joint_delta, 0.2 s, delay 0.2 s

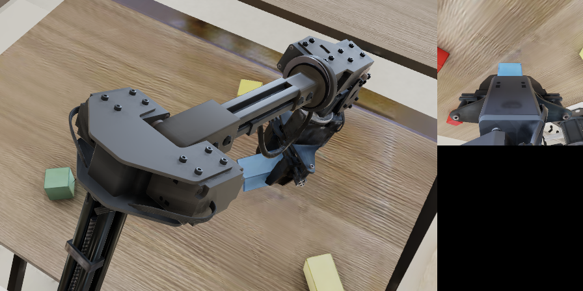R joints -12 31 -9 12 89 29, 347 -42 59, -30 27 -92, -69 -72 2, 29. Camera 14 -165 585, 50 30 -81, 51 -86 0

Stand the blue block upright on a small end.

R553414612397352630487
